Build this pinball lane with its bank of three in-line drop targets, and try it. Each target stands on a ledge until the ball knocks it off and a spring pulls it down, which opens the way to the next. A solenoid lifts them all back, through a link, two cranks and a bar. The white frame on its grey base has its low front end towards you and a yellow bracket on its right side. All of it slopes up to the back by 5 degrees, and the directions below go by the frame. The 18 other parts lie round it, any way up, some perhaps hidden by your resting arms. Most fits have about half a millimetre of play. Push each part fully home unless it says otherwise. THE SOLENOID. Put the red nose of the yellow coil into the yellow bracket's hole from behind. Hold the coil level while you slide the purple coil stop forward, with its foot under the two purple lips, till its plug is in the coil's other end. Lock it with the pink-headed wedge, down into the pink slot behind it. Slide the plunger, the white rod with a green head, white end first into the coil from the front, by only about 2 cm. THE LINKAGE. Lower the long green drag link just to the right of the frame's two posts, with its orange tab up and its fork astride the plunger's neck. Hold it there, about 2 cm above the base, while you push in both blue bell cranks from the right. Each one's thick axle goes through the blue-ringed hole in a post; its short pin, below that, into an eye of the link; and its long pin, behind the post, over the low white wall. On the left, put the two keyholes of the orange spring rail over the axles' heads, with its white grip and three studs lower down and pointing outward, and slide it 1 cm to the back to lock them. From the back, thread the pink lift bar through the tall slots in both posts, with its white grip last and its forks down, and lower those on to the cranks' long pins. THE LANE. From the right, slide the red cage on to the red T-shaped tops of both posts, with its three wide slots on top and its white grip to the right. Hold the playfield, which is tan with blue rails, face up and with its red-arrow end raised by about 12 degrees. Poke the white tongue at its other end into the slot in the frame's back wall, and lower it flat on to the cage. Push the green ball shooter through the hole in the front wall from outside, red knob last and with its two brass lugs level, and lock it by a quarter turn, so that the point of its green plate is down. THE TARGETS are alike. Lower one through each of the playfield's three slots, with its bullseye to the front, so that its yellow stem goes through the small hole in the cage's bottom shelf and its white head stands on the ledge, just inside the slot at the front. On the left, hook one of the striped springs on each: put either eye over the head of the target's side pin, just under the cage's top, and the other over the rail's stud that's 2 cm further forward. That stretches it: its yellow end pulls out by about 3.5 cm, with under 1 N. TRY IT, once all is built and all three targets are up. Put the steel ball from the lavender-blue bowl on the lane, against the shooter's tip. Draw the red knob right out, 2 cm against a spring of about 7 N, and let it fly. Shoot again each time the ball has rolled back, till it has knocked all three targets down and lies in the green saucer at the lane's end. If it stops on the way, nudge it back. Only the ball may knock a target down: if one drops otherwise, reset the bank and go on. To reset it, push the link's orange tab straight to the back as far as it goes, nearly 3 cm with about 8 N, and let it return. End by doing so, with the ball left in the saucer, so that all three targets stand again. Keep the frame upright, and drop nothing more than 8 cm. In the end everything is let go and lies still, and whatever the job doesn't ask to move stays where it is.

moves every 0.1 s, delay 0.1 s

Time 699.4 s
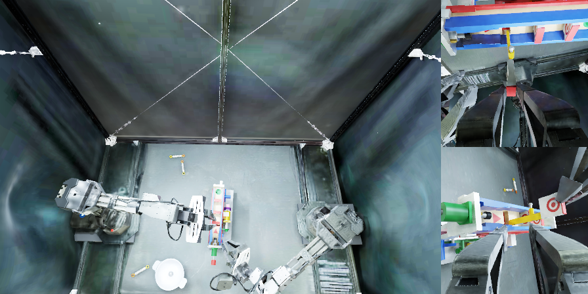C564 R508750280440539569510418556022 L501739291553585506509488599010

R500487498498499504500
R500487499498500504500
R501487499498500504500
R501487499498500504500
R500487498498500504500
R500487498498500504500 L501505500
R500487498498500504500 L501509500
R501488498498499504500 L502512501
R500488498498499504500 L502513501
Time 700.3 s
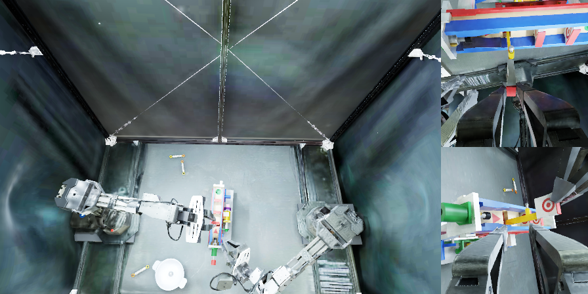C564 R508749280440539569511418556022 L501741291552585505508488599010

R500489499498500503500 L502513501
R501489501499500503500 L502513501
R501490500499500503500 L501509500
R501490500 L501508500499500500492
R501491501 L501508500
